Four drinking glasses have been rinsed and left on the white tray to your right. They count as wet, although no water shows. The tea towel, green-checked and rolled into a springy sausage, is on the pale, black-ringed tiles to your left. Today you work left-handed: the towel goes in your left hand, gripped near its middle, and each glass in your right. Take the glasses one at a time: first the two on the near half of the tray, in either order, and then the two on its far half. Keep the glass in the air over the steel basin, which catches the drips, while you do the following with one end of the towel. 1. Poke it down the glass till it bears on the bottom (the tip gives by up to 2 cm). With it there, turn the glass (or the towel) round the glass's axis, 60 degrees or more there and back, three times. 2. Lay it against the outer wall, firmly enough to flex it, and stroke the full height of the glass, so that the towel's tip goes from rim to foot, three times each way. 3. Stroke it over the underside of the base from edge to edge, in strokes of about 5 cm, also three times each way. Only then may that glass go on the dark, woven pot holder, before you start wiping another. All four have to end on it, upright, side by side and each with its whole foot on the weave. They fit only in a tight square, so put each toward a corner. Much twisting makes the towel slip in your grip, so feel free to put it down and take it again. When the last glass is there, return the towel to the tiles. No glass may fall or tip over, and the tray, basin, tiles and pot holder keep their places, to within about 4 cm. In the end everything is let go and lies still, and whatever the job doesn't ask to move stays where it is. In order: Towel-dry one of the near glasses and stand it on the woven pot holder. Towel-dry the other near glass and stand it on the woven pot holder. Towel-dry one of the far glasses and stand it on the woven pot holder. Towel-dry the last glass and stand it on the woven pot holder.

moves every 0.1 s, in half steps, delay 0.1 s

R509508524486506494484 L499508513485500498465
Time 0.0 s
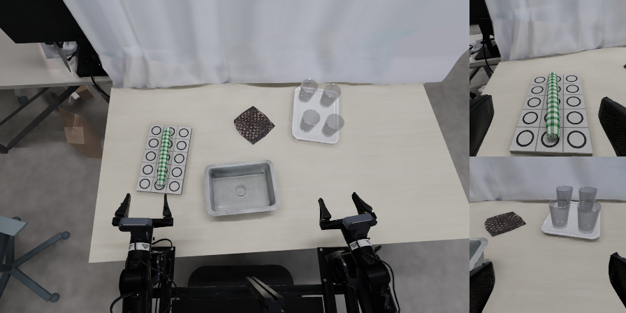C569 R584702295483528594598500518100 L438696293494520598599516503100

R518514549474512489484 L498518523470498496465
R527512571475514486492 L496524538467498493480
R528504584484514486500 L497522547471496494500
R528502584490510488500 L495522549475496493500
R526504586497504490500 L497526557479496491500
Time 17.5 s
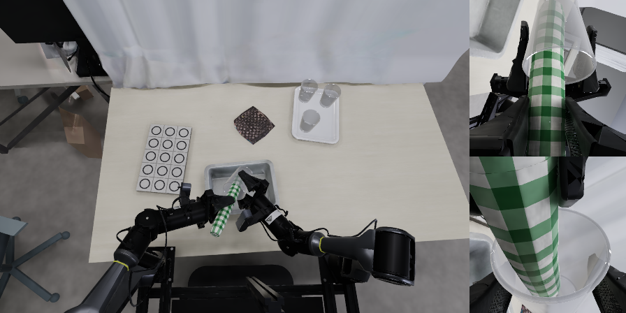C569 R506693306436513576526411537063 L502688287589533532521410537031

R496512493501496496490 L502492499
R498512492501496496490 L502494499
R498508494 L502494499
R497504497 L503494497
R497502497 L503496497
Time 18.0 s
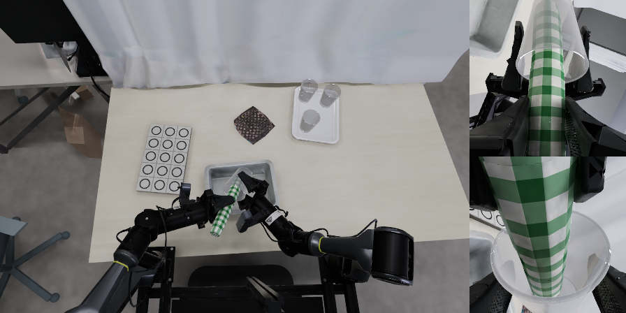C569 R506694305436513575525411537063 L502687287589533532519410538031

L502496499
L502498499
hold
hold
hold
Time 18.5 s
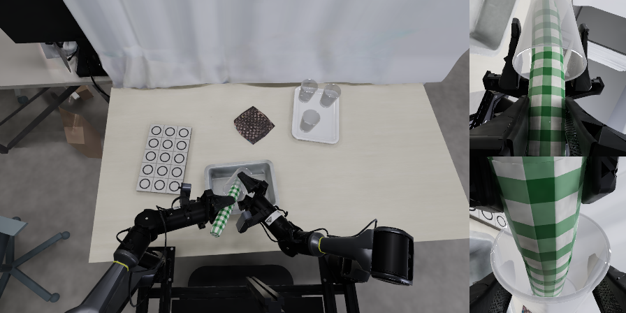C569 R506694305435513575525410537063 L502687286589532531519409538031

R500500500499498496490 L500500500508508514490
R500500500496496493490 L500502500514516527490
R500502500495494489490 L498502501519520538490
R501498502494494487490 L496504501521522544490
R501494502496494487490 L496506501519522546490
R499492504497494488490 L495508504520522548490
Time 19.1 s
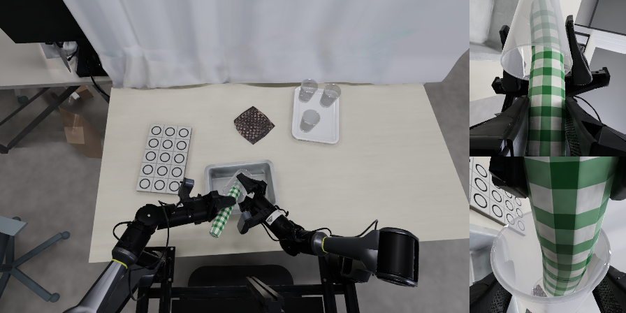C569 R506696304433520572517410541063 L502686286586545526538411526031

R497490505497494490490 L495508505522520548490
R497488505495496491490 L493508506522520548490
R497486505495496491490 L493508506522520548490
R500486506495496491490 L494506510522518548490
R500488508495496491490 L494506510524518547490
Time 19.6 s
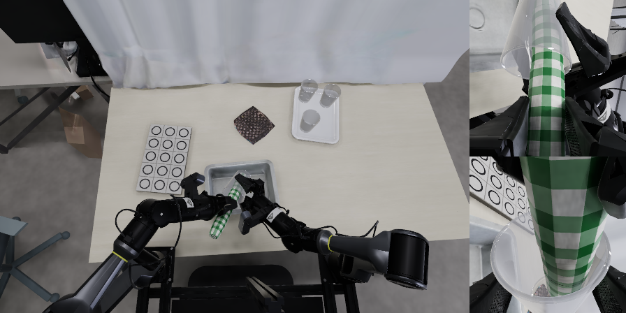C569 R506696303432528568507411544063 L501687285572567520567426506031

R500488508495496491490 L494504510523518545490
R500486508495496491490 L493504510523520545490
R502486508495498491490 L493504512523520545490
R502484508498502499490 L495502512511506518490
R500482508500504508490 L498500513499490490490
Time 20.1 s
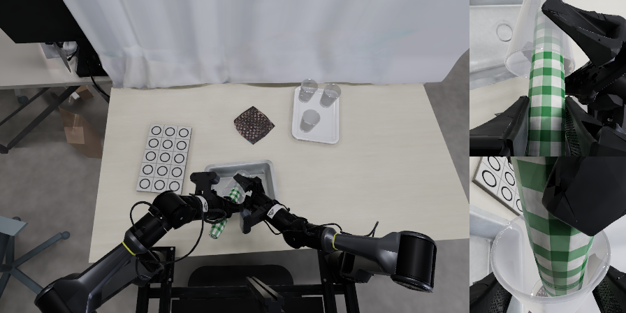C569 R506697303432536564497412547063 L501688285552583519586450487031

R500482508502508514490 L501498512489482470490
R500482508505510517490 L503496510486478458490
R502488508506510515490 L505494509487478456490
R502492506506508515490 L505492509487476454490
R502492506504508515490 L503492512487476456490
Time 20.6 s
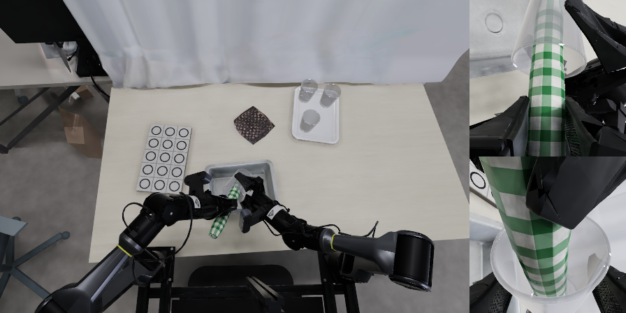C569 R506695304432530567505411545063 L501689285565574517574433503031

R501490504504508515490 L503490512487476456490
R501492504504508515490 L503490512487476456490
R501492504506508515490 L501490510487474456490
R503494503506508513490 L501490510487474456490
R503494503506506513490 L501490510487474456490
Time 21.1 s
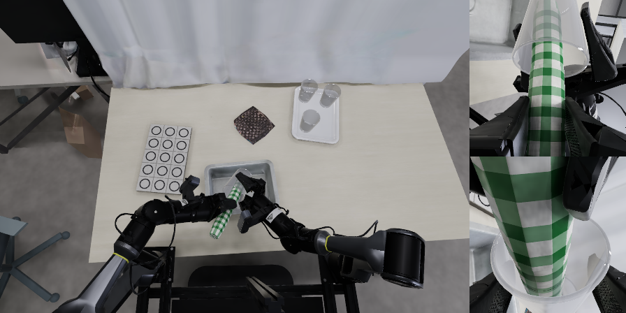C569 R506695304433522571515410541063 L502688285582553520548416524031

R503494503504506513490 L499490511488474458490
R503496503504508515490 L499490511486474458490
R501496504502504506490 L496494509498490486490
R501496504499500498490 L494498510510504514490
R503498503496498493490 L494500508521514536490
